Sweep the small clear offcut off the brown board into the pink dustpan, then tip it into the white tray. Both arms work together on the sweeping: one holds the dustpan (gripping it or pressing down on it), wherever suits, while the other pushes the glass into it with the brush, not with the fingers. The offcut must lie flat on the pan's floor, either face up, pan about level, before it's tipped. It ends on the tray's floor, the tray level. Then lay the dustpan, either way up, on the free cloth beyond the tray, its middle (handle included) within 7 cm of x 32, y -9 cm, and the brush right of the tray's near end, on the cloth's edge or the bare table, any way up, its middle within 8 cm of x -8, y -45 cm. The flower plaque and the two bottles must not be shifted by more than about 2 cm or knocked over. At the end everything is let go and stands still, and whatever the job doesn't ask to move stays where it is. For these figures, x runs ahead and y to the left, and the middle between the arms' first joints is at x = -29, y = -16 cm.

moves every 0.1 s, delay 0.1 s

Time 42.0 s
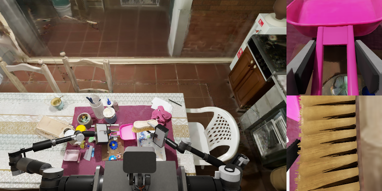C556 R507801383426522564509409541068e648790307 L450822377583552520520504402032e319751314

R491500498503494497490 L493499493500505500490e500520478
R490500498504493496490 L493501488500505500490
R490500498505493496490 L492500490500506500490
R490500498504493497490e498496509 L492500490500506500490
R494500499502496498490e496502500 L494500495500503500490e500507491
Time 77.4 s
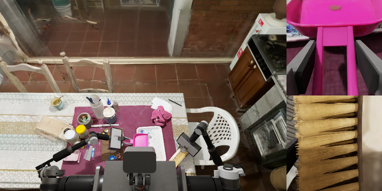C556 R573818338483597485430499572066e636799301 L478823361584554504500506400032e343787305

R502501499 L502500500e505505497
R502501499 L502500500e504505497
R502501499 L502499501
R502501499 L501500501
hold
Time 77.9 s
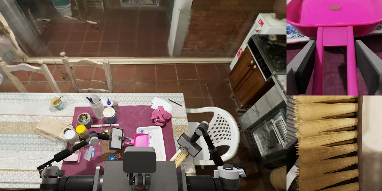C556 R574819338483597485430499572066e637799300 L479824362584554504500506400032e345788306

hold
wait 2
R501504498 L502498500500499505490
R504509497 L503497500500499509490
R505510496 L506494498500501509490
R504510496 L505495500500501510490
